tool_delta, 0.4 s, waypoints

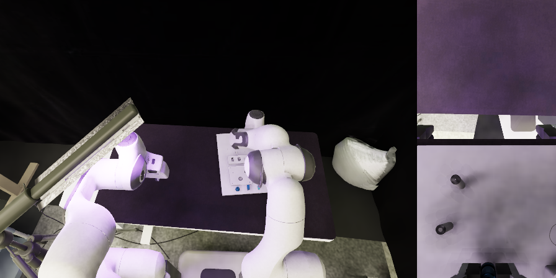R 202 1185 756, 0 100 1, 100 0 6, 11. L -277 911 435, -1 100 0, 100 1 -7, 78. Camera 1215, -2 83 56, 100 3 0

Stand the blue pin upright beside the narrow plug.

R497499477500498500489
